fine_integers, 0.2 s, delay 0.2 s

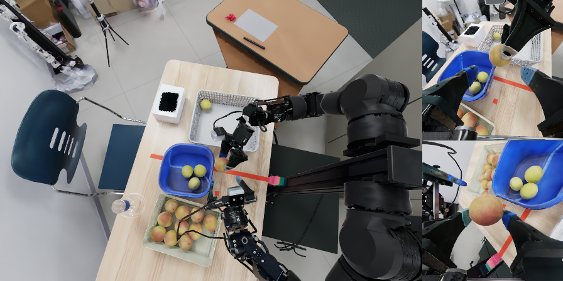R 293 5 189, 31 78 -54, 38 -63 -68, 52. L 281 59 211, 36 -85 -38, -93 -35 -11, 77. Camera 314 132 850, 6 -29 -95, -98 -20 0
29333,511,18926,-21856,-2729,-5773,5174,28140,5850,21059,17822,-13438,12939,7744

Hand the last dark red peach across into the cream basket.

29317,599,19034,-21796,-2697,-5748,1850,28513,3854,20456,17847,-13399,12869,7842
